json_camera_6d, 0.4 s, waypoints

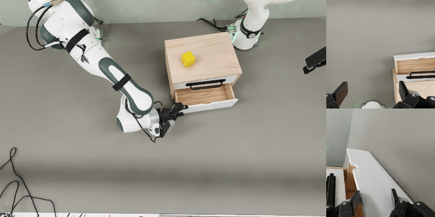R 112 10 892, 85 -17 51, -30 63 71, 57. L 462 -114 493, 6 26 96, -100 7 5, 89. Camera 930, -4 -34 -94
{"right": {"position": [0.112, 0.010, 0.892], "rotation": [0.440, 0.757, -0.483, -0.303, 0.631, 0.714], "gripper": 0.057}, "left": {"position": [0.462, -0.114, 0.493], "rotation": [0.056, 0.962, -0.267, -0.996, 0.071, 0.045], "gripper": 0.089}}

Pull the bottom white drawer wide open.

{"right": {"position": [0.109, 0.074, 0.895], "rotation": [0.316, 0.748, -0.583, -0.374, 0.663, 0.648], "gripper": 0.057}, "left": {"position": [0.462, -0.114, 0.493], "rotation": [0.056, 0.962, -0.267, -0.996, 0.071, 0.045], "gripper": 0.088}}
